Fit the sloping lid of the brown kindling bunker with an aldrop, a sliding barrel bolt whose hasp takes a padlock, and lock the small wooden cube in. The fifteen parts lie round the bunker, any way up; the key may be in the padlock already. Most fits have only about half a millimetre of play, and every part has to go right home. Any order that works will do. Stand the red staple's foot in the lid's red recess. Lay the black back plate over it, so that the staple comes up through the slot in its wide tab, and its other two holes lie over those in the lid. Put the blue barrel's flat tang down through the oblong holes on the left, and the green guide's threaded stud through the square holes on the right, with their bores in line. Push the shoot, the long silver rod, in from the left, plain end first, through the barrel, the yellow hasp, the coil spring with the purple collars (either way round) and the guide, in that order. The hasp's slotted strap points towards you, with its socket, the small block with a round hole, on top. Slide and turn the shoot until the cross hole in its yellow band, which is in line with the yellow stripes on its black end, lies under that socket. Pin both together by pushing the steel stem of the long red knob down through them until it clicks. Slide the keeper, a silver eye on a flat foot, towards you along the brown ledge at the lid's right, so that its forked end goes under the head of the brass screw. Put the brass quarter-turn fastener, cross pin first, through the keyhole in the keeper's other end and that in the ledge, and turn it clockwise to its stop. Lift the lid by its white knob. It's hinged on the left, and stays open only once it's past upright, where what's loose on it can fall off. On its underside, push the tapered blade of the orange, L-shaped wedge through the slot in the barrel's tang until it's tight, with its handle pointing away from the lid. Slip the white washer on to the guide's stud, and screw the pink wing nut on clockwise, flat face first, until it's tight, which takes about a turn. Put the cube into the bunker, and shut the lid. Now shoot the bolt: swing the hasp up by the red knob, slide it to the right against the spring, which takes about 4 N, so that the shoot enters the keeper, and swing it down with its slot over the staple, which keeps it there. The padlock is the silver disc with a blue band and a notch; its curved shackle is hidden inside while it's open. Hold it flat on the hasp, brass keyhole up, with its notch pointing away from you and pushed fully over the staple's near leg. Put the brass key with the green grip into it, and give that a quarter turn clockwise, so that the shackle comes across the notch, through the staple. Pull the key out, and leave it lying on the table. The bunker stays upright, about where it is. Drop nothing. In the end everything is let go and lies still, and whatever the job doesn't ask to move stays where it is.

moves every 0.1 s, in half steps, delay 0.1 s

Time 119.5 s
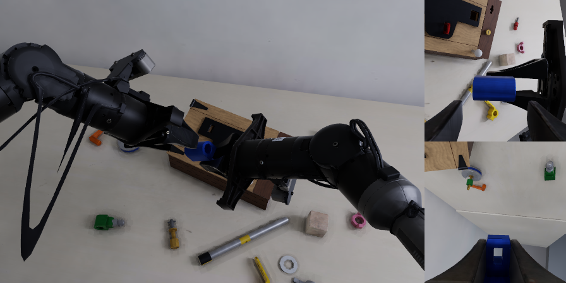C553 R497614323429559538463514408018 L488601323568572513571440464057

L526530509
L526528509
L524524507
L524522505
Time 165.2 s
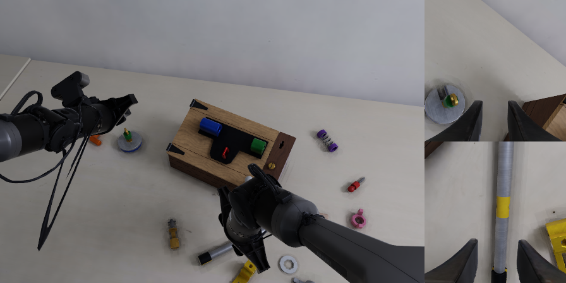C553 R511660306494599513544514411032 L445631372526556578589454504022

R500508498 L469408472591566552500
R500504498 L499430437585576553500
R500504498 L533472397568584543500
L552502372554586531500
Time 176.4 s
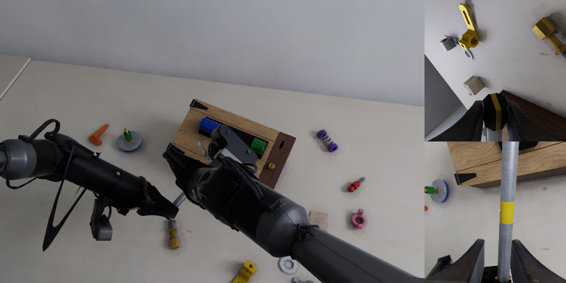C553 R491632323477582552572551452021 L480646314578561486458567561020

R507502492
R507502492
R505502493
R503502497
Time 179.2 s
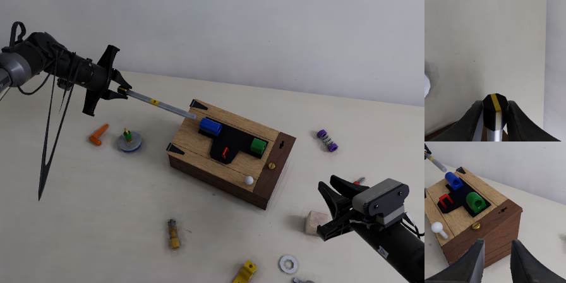C553 R552630321455526585589500547021 L447642392549579536538443573020

R498492498 L506512507
R498494498 L502508508
R498494498 L502506508
R498496498 L502504508
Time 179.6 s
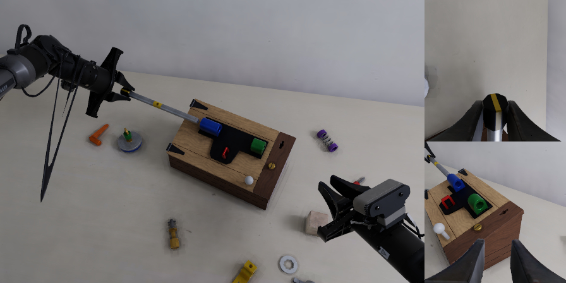C553 R552629321454525586588500547021 L448643392549579536538443573020

R500498498 L502506508
L501504506
L501504504
hold
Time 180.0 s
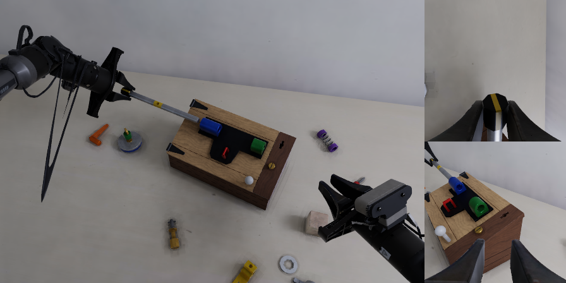C553 R552629321454524585588500548021 L448644393548579537538443573020

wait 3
L504500499
L506502499498502502490
L507502496
L509502496
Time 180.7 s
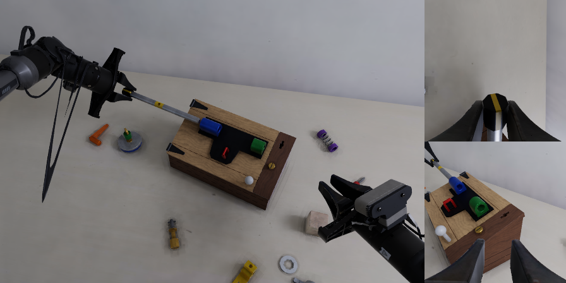C553 R552629321454524585588500548021 L449644393548579537539443573020

L507498496
L505498497
L505498497
L503498497
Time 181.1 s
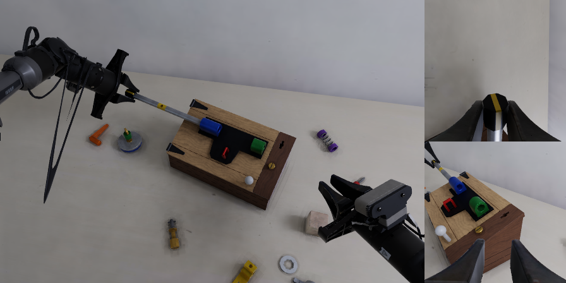C553 R552629321454524585588500548021 L450644392549580536539443572020

L505498495
L509498492
L512498491
L518498490
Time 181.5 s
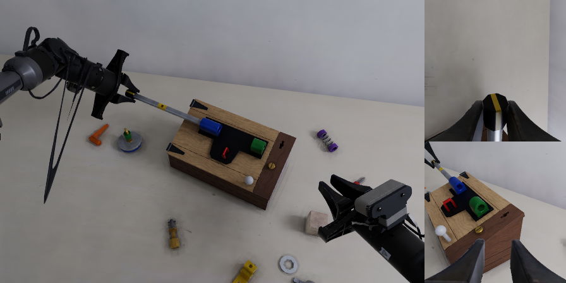C553 R552629321454524585588500548021 L450645392548580536539443573020

L516498490
L516498490
L516498490
L516496490
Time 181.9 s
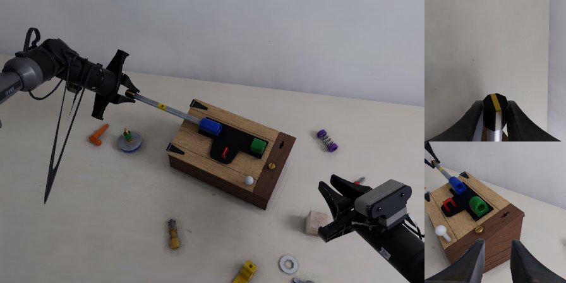C553 R552629321454524585588500548021 L450645392548580537538443573020

L516498490
L516498490
L509498494
L490496502
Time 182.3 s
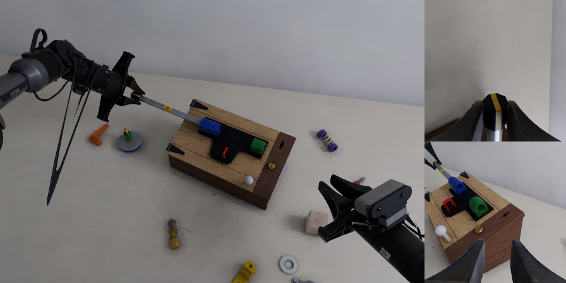C553 R552629321454524585588500548021 L455645390548580535539444573020

L483496506
L485496505
L488496503
L490496502
L492498502
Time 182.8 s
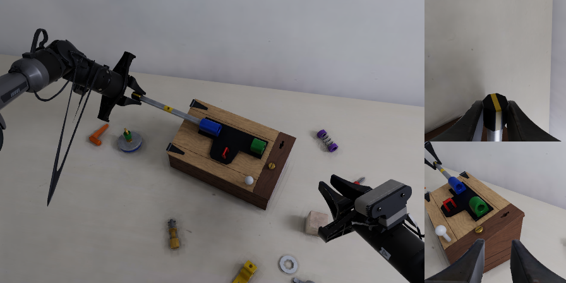C553 R552629321454524585588500548021 L454645390548580536539444573020

hold
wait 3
L515500493
L530500485
L537500480
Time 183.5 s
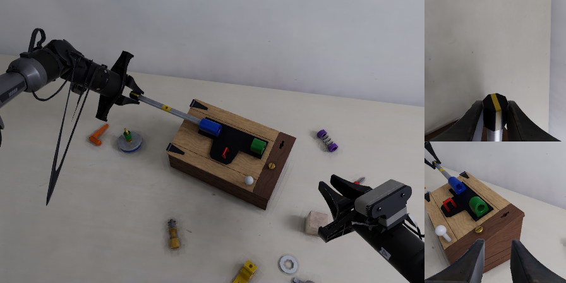C553 R552629321454524585588500548021 L453644390548580537539443573020

L546500478
L537502484
L525502491
L513502495
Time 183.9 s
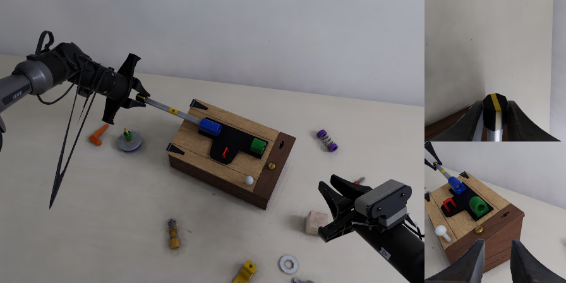C553 R552629321454524585588500548021 L458644388548580536539444573020

L509502496
L509502496
L510502498
L508502498
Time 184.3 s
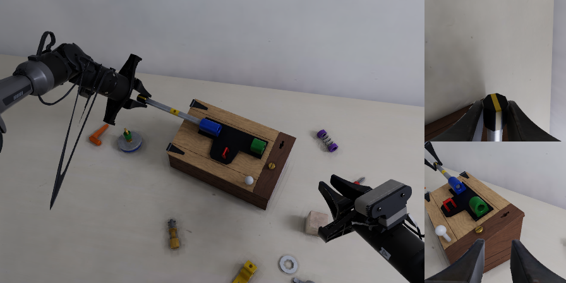C553 R552629321454524585588500548021 L459644387548580536539444573020

hold
hold
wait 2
R472514485492490500500
R445528471482482500500
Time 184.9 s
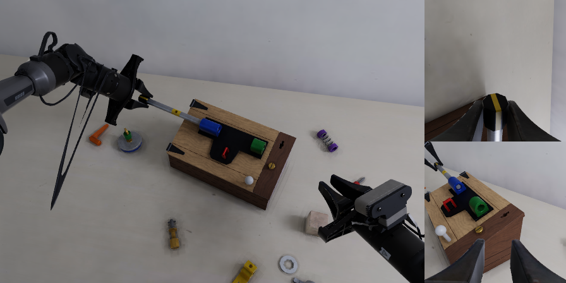C553 R552629320454524585588501548021 L459644387548580536539444573020

R409554438464470493511
R383572411452460488511
R385586385446458477506
R399592370445460471500
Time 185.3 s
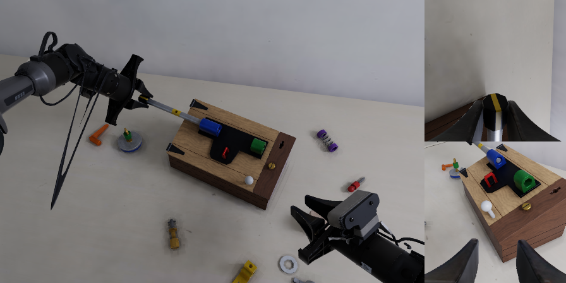C553 R534639308439544566576510564031 L459644387548580536539444573020

R429590378454466465500
R454588389463472461500
R476568436480484472500
R488550474492492483500
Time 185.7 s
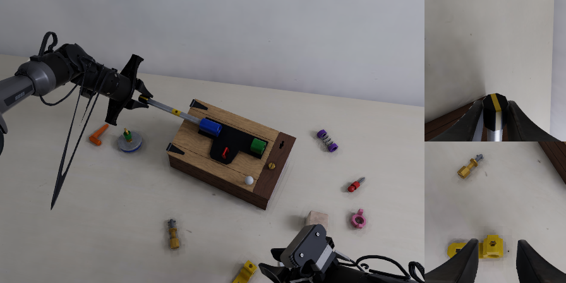C553 R524653289439568541565515574031 L459644387548580536539444573020

R494532501500498492500
R496526509
R497516507
R501510504
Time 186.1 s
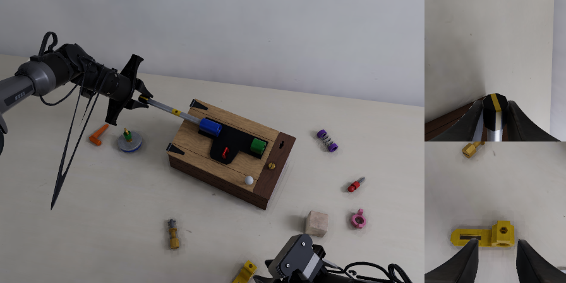C553 R523657289440569540565513575031 L459644387548580536539444573020

R502506502
R502506502
R502504502
R502504502
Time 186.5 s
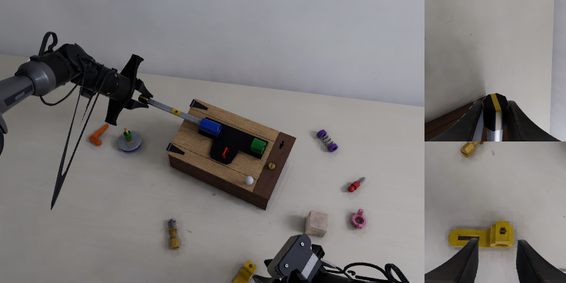C553 R523658289440569540565513575031 L459644387548580536539444573020

hold
hold
hold
hold
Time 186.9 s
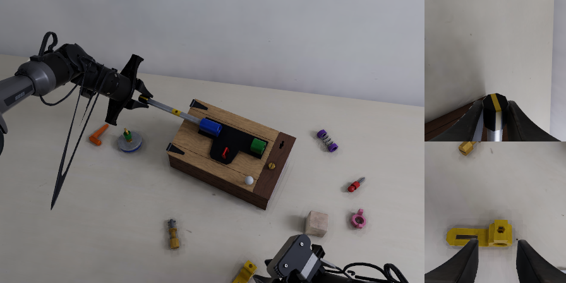C553 R523658289441570540566512574031 L459644387548580536539444573020

hold
R495504503
R491510508
R488514513502500502500
R487516517
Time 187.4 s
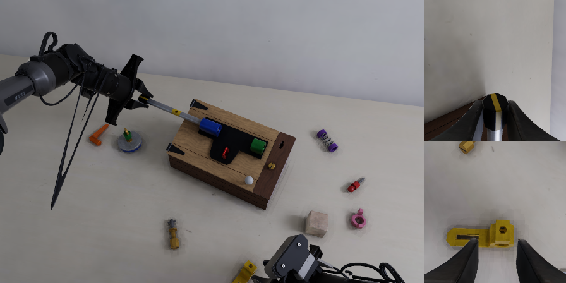C553 R522660289441571540566513574031 L459644387548580536539444573020

R484514520
R482510520505500505500
R480506523505500505500
R478502523505500505500
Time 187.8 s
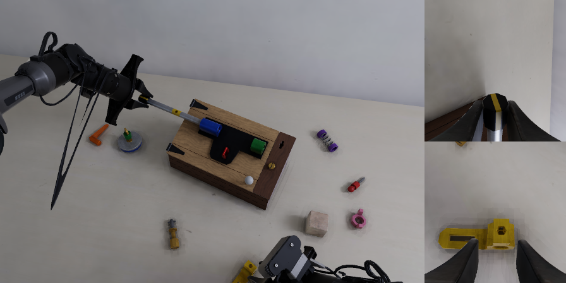C553 R520664290442571539566513574031 L459644387548580536539444573020

R478502523505500505500
R480502523505500505500
R484498520507500505500
R487492517507500505500
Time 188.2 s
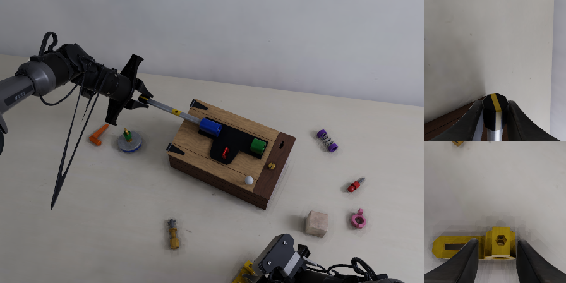C553 R518667292442571539566513574031 L459644387548580536539444573020

R491488514505498505469
R492488512505498505469
R492488512505500505476
R492488510505498505476
